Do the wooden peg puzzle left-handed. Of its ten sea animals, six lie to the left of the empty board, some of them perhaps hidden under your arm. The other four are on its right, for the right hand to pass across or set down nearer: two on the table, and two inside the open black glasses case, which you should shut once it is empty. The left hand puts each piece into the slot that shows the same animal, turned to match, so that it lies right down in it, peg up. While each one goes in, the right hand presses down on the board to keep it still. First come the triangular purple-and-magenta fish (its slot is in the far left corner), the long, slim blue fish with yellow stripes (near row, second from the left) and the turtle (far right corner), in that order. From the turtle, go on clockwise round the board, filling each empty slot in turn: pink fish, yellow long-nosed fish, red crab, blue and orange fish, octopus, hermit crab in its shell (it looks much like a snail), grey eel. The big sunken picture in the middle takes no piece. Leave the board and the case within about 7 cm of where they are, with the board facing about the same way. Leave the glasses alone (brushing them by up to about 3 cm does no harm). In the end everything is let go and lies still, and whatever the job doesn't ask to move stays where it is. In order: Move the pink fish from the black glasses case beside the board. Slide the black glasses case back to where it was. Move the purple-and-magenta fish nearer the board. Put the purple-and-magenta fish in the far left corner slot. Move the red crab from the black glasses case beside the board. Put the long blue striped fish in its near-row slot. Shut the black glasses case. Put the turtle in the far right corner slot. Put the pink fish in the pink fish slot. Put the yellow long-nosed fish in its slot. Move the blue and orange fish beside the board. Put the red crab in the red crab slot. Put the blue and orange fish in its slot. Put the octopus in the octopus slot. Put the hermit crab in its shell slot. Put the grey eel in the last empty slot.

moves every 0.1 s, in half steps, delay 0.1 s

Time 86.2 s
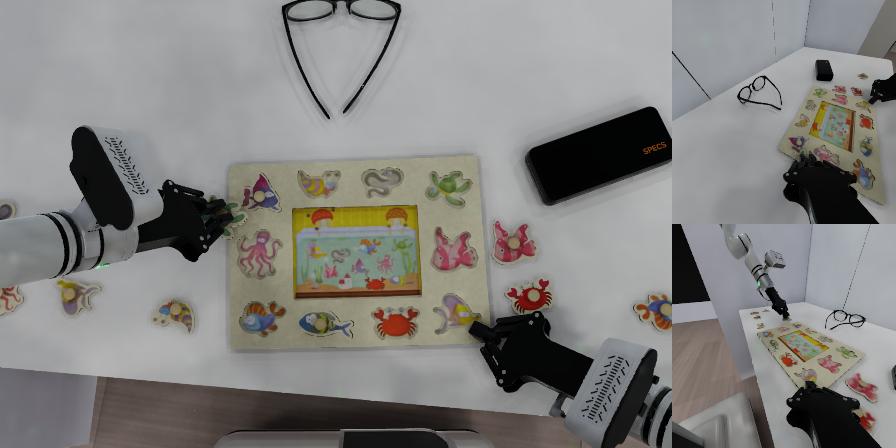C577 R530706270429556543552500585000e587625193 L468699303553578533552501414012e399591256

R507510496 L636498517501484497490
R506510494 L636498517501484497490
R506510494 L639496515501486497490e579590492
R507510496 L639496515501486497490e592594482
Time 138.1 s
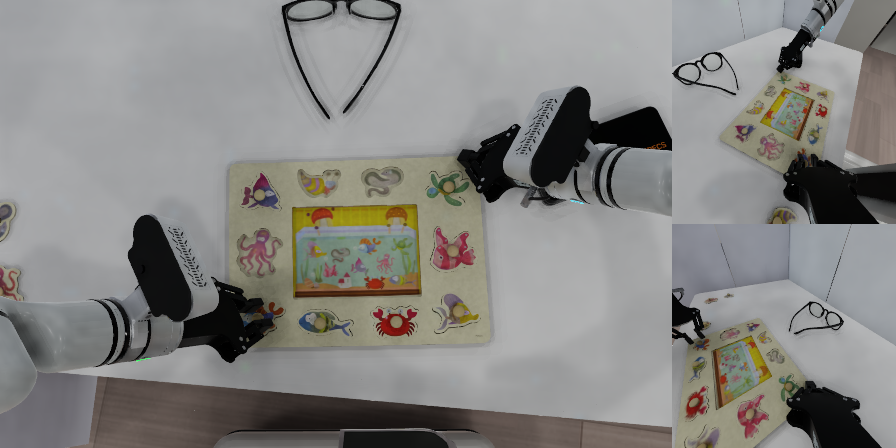C577 R529706320443575534551500586000e582622243 L470700274551584518546492412024e390598238

R505510492 L391498497504470523500
R505510492 L372504497497464523500
R505510492 L373502499492460518500e482488427
R505510492 L371502498489456516500e486484441
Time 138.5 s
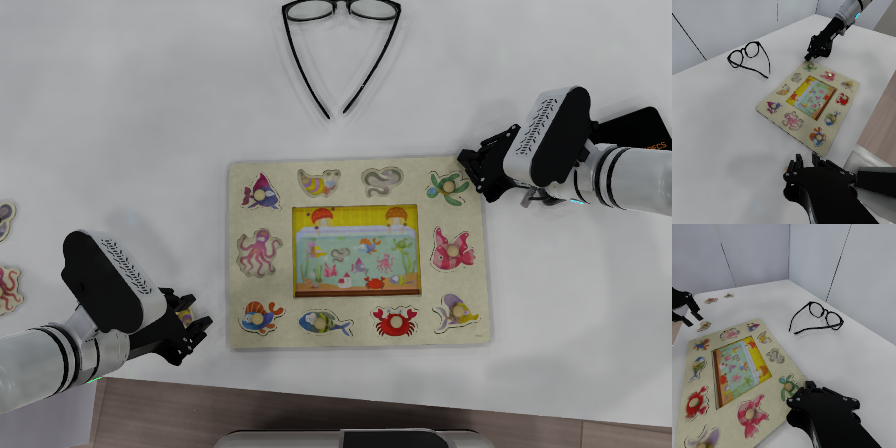C577 R529706320443575534551500586000e582622243 L447700274532590529568500426025e385597222

R505510492 L375504493486454511500
R505510492 L374502496486454511500
R505510492 L371502498484454512500
R505510492 L372502497483458510500
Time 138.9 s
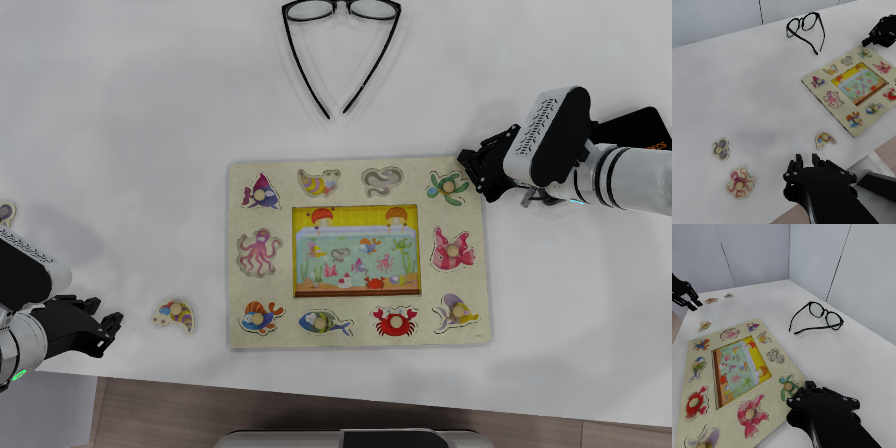C577 R529706320443575534551500586000e582622243 L422700273515595526589498454025e382593216

R505510492 L373500501485458509500e492478498
R505510492 L385498506488464507500e496488498
R505510492 L400502497489470504500
R505510492 L425502496490480503500
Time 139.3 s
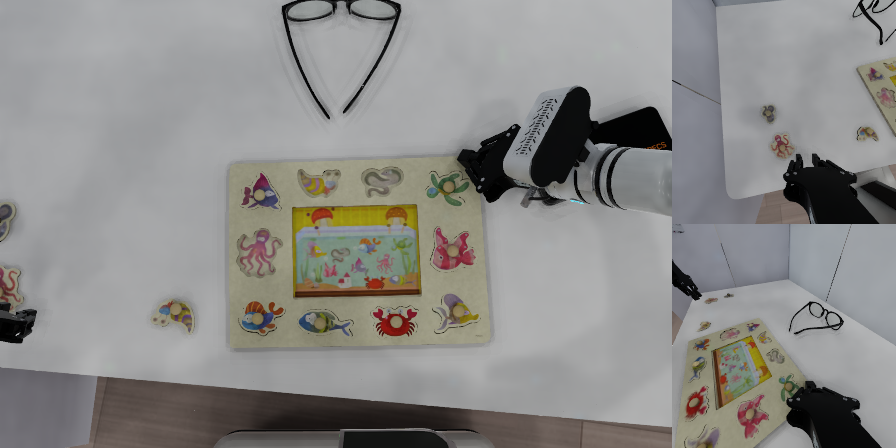C577 R529706320443575534551500586000e582622243 L398701273505598518598499478025e381589216

R505510492 L446500504497486502500
R505510492 L475500505498494501500
R505510492 L490500503
R505510492 L500500504
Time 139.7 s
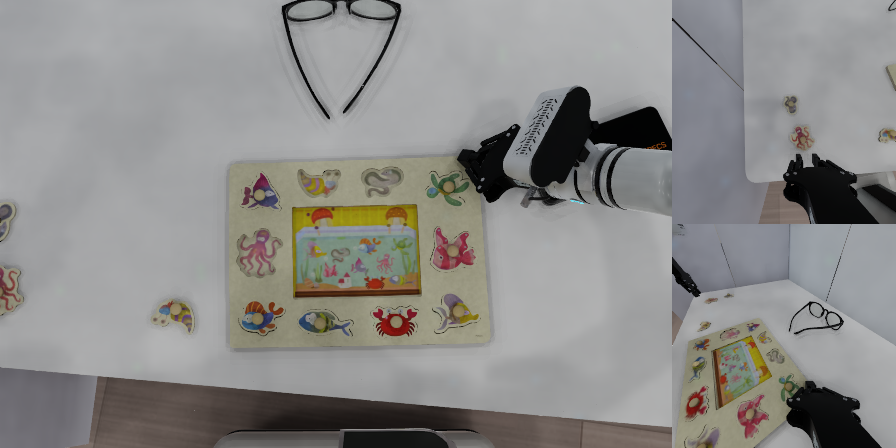C577 R529706320443575534551500586000e582622243 L392701273503599516599500484025e380588218

R505510492 L498500501
R505510492
R505510492
R505510492
R505510492
R505510492 L501510521
R505510492 L503520540
R505510492 L511524542
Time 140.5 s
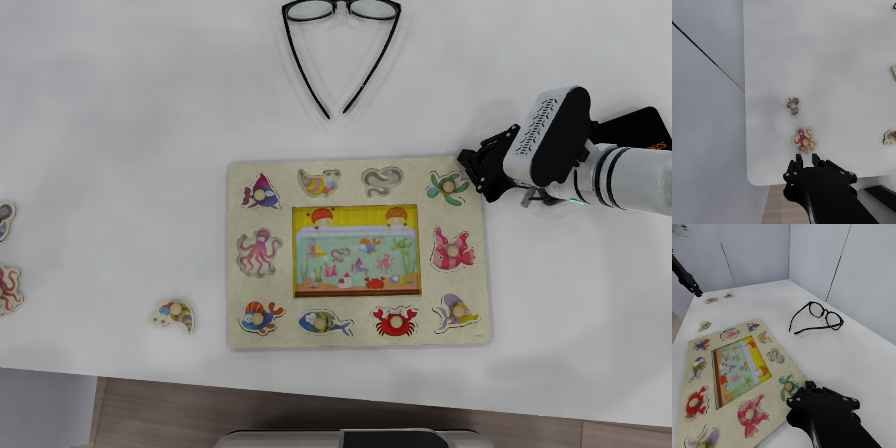C577 R529706320443575534551500586000e582622243 L391703277502599516599501484025e381590220

R505510492 L512528532
R505510492 L510526517
R505510492 L509520511
R505510492 L504510507502500499476
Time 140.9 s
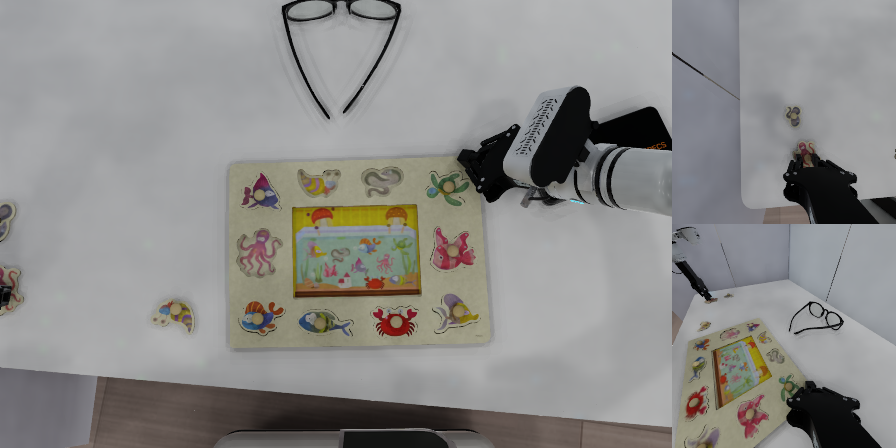C577 R529706320443575534551500586000e582622243 L392708281502599516599500484025e384594225

R505510492 L505504504502500499476
R505510492 L503500501502500499487
R505510492 L503500501500500500490
R505510492 L502500499499500498490
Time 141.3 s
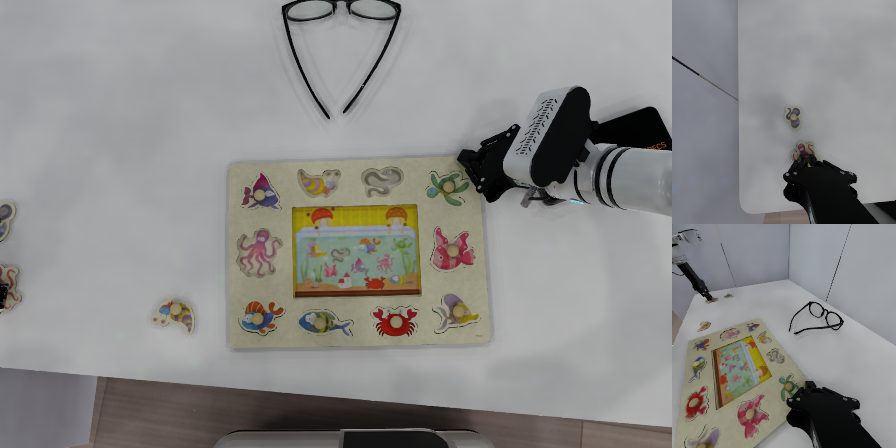C577 R529706320443575534551500586000e582622243 L392708282503599517599500484012e384595225

R505510492 L502500499499500498490
R505510492
R505510492
R505510492
